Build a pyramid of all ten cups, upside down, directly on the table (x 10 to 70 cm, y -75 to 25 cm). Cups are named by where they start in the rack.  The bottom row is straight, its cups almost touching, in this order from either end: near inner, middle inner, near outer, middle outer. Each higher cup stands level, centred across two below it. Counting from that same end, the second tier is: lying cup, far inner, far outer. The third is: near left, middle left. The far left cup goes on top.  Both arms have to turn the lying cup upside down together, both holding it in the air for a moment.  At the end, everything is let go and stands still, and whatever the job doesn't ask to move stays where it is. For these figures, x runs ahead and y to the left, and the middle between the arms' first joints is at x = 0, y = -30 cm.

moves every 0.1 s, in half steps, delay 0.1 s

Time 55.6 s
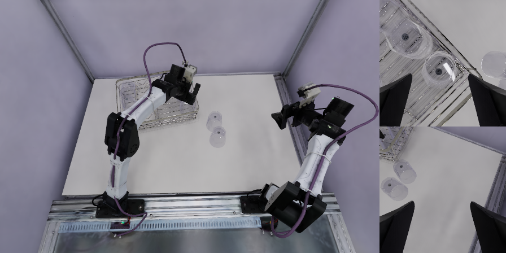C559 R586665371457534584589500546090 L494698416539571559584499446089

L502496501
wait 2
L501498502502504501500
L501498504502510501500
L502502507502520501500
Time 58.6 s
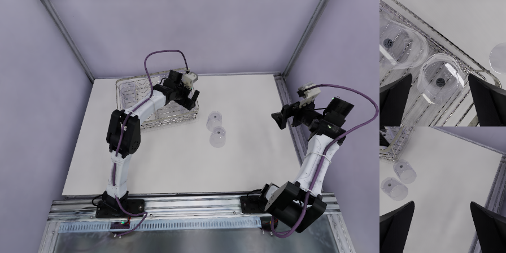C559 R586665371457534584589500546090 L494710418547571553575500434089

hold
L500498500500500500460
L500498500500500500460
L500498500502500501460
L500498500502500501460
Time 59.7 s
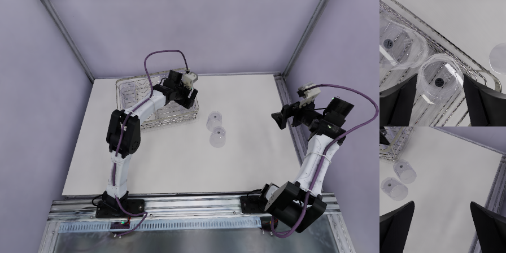C559 R586665371457534584589500546090 L494710417547571552575499433068

L483370487
L492334493
L497350497509500497490
L501354484507500498490
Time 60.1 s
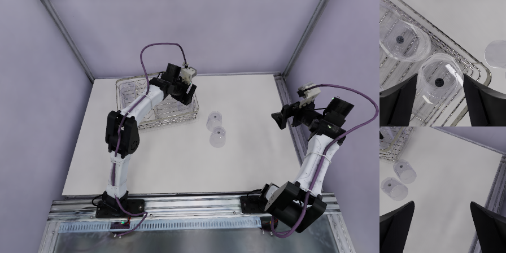C559 R586665371457534584589500546090 L493695418547571553575499434068

L500370465500498500490
L518398441498494501490
L537434426500490500490
L549490406493486502490
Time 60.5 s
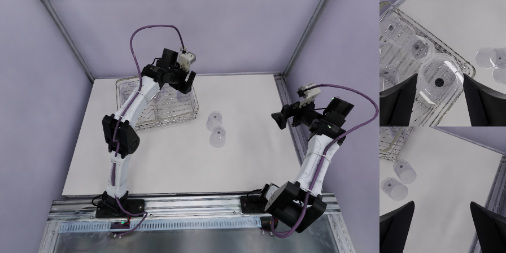C559 R586665371457534584589500546090 L493680415546569556576501435068

L542494419494490500490
L545466434506486495490
L540446445513482491490
L545448434514478490490
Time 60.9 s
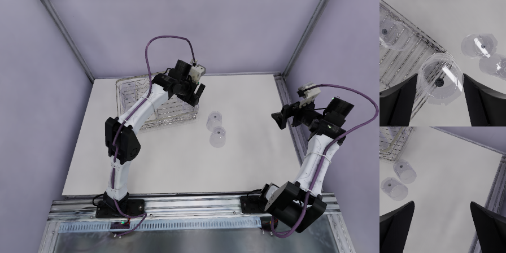C559 R586665371457534584589500546090 L500687402542576550578499437068

L539450449514482490490
L548452446512484489490
L547456448512482489490
L548460439511478491490
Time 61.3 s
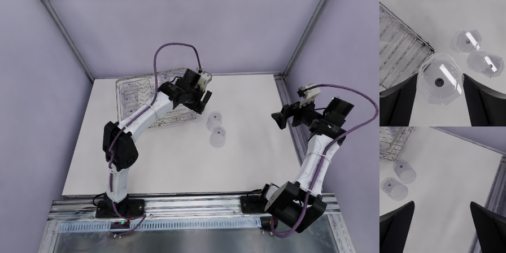C559 R586665371457534584589500546090 L507688392540575552580500440068

L533458454511480491490
L540460443509482490490
L540460443510480488490
L543462434512476489490
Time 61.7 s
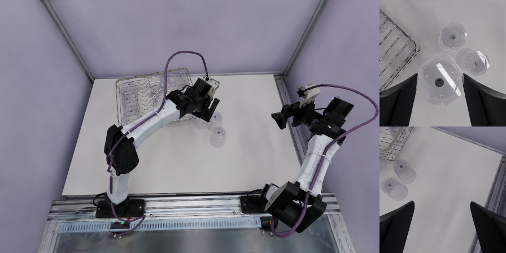C559 R586665371457534584589500546090 L513689383536576554583500444068

L532458451512478489490
L538458445512480489490
L537460447512478489490
L540466439510476488490
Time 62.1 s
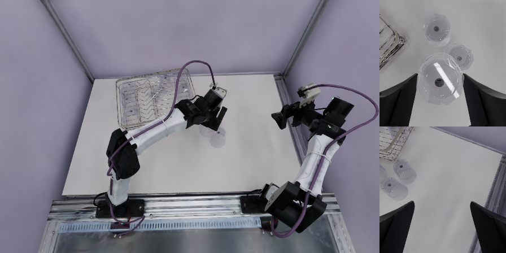C559 R586665371457534584589500546090 L520690374534575557585501448068

L527466454509478490490
L530476444507480492490
L524482449506480494490
L523488451506478495490
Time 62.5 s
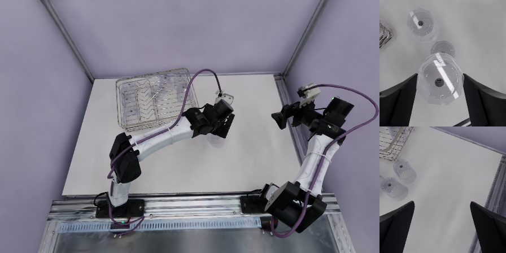C559 R586665371457534584589500546090 L527689365533573560588499452068

L520492456505480497490
L517492465504482499490
L514494475504484499490
L512492483506484500490
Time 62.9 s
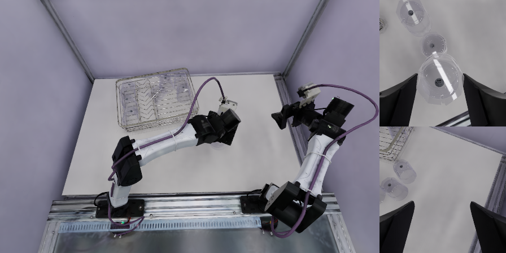C559 R586665371457534584589500546090 L530691358531574561590498456068

L510486486507486498490
L513482485507488496490
L515480486507488496490
L512480487507488496490
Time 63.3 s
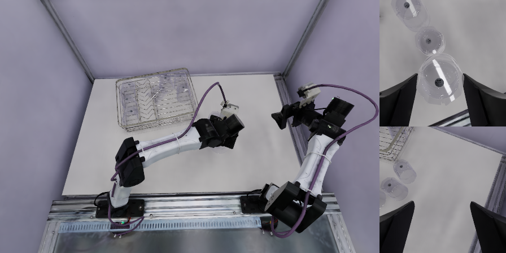C559 R586665371457534584589500546090 L531693356529574561591499459068

L514482488507490498490
L510482488507490498490
L507480496507492498490
L502478499509492499490
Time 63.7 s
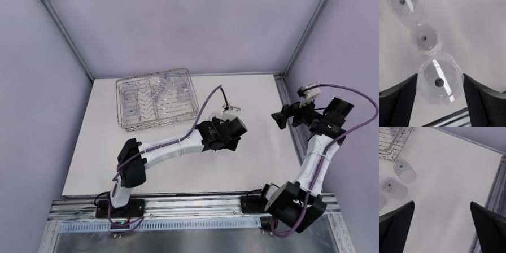C559 R586665371457534584589500546090 L533693353528574562592498460068

L501476502509492499490
L501476502509492499490
L502476501507492498490
L504480501507494498490
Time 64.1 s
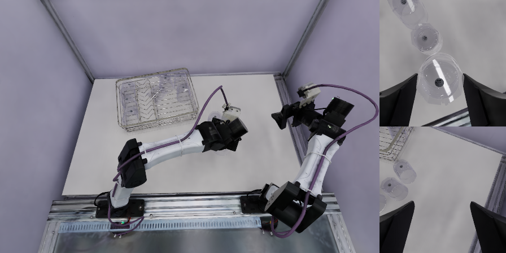C559 R586665371457534584589500546090 L533692354527572563592499462068

L502488501
hold
L496502501
hold
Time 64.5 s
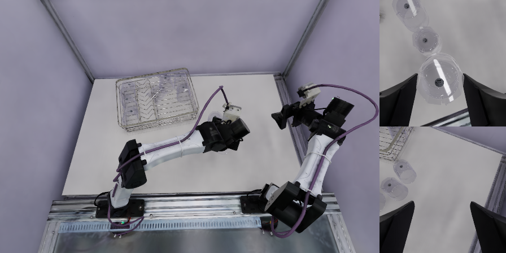C559 R586665371457534584589500546090 L533690354526571566593499464068

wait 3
L503524497
L504550495
L505578491498502501490
L503594489
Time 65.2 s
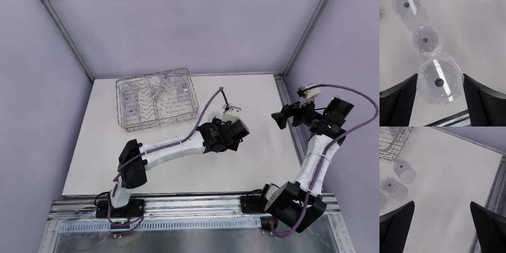C559 R586665371457534584589500546090 L533696353525572565593501464068

L509586490
L514560494500500494490
L514552496500500494490
L513546500500500494490
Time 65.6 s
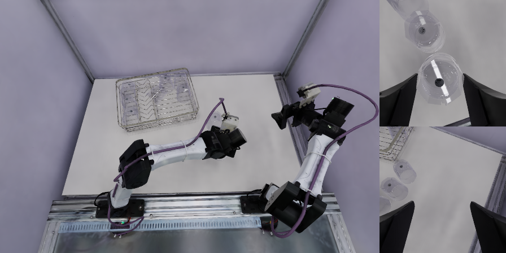C559 R586665371457534584589500546090 L533706352524573564593501464068

L509546499
L505548497
L505544497
L503534497
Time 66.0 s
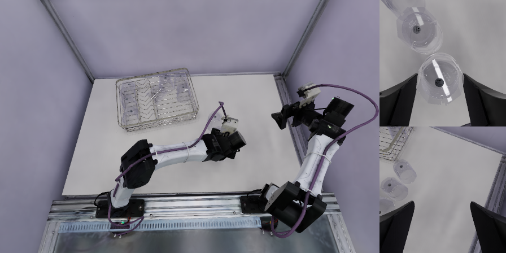C559 R586665371457534584589500546090 L533710352525572565593500464068

L502530499
L502530499
L500534500
L498536501
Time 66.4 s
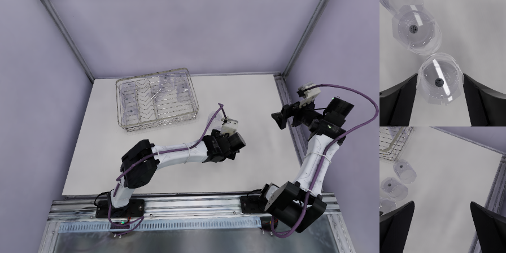C559 R586665371457534584589500546090 L534712353526571565593499464068

L496536501
L496528501
L498522499
L499518498
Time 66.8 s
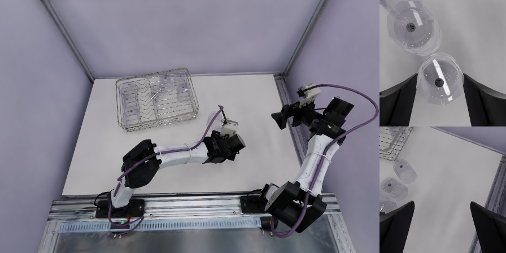C559 R586665371457534584589500546090 L534714353526571565593499464068

L497518497
L496518499
L494518498
L496518499
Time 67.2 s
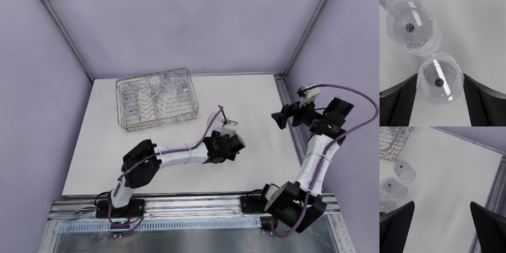C559 R586665371457534584589500546090 L534715353526571565593499464068

L497512495
L501506496
L501504496
L499504498
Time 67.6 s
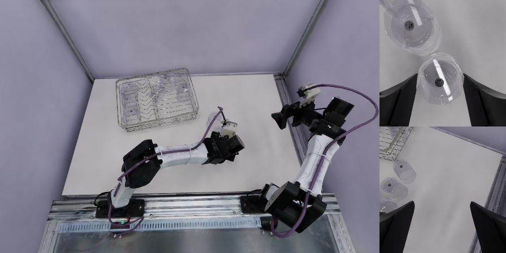C559 R586665371457534584589500546090 L534716353526571565593499464068

L499504498
L499504498
L497502497
L497502497
L497502497
L497504497
L497504497
L497502497
L499502498498502501522
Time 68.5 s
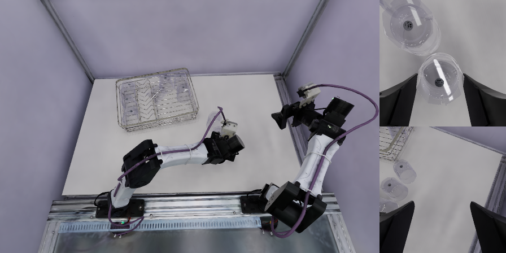C559 R586665371457534584589500546090 L534716353526571565593499464068

L499502498498502501522
L497502497499502502521
hold
L497498503
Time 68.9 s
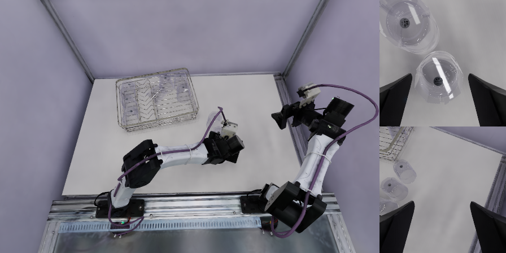C559 R586665371457534584589500546090 L534718352527573563593499462089

L498494506
L500492506
L501470504
L501450504
L496414513
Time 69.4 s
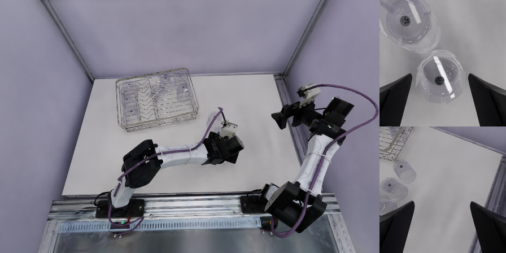C559 R586665371457534584589500546090 L533718351525574562592501462089

L496378526506498494500
L484384552509500492500
L467402574509502490500
L453426592509504490500
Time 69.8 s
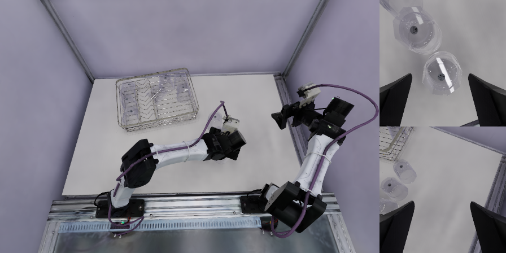C559 R586665371457534584589500546090 L532707355526573564592501461089

L454444597509506490500
L460456590512510489500
L468460584512514487500
L486458559510512486500
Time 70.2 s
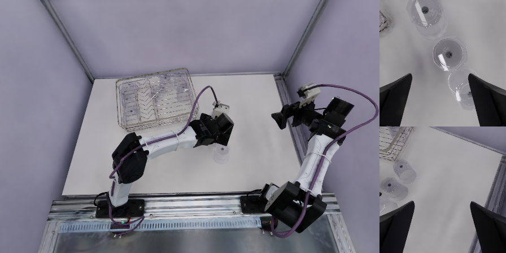C559 R586665371457534584589500546090 L522705369525572565592503461089

L489450564511512485500
L489446570513512483500
L481444584514514481500
L483448570513510483500
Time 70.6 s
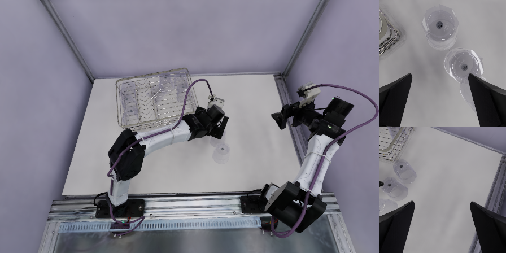C559 R586665371457534584589500546090 L518704378529570565590502457089

L480446571513510483500
L485446569515512484500
L480444580515514484500
L483448568515510484500
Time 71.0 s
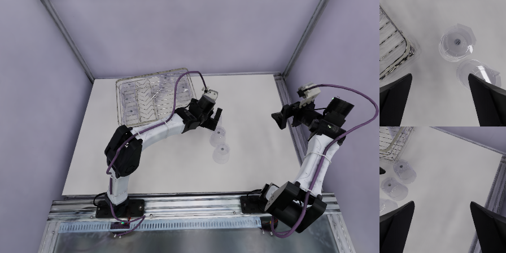C559 R586665371457534584589500546090 L513703388532568566589502454089

L480448573515510486500
L486446575515512484500
L485446585515514484500
L489446576515510484500
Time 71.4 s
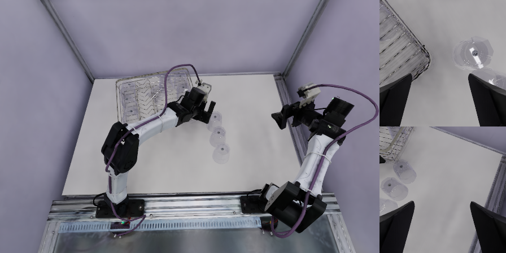C559 R586665371457534584589500546090 L507701397535566566588501452089

L491450583517510484500
L492460581517514486500
L489464591515516486500
L489466578514512488500
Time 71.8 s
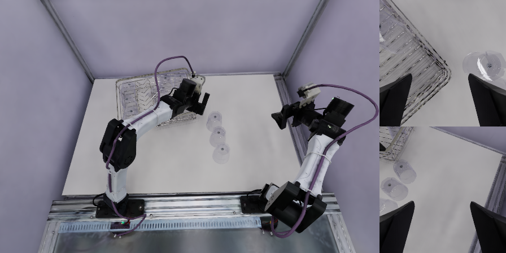C559 R586665371457534584589500546090 L503699407539563568587501450089

L486464581514510488500
L490464581516514488500
L486464594519516487500
L487470578516512488500
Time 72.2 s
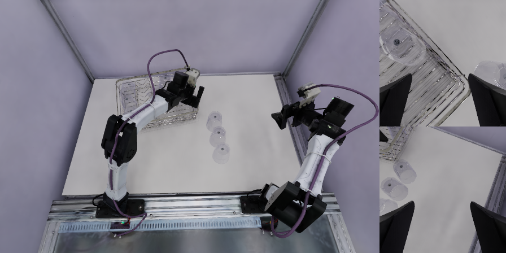C559 R586665371457534584589500546090 L498698417542560568585500447089

L481476578516510488500
L489474572516512488500
L494470574517514486500
L491470572517512486500
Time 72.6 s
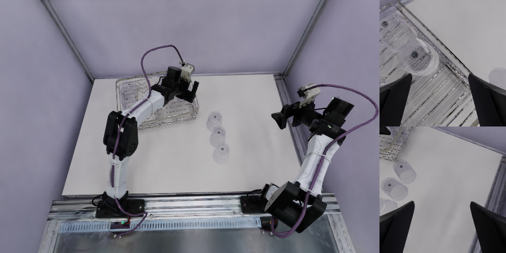C559 R586665371457534584589500546090 L494700426544558568584500445089

L493470558516510488500
L498468549514510490500
L504468543514510490500
L504466543514508490500
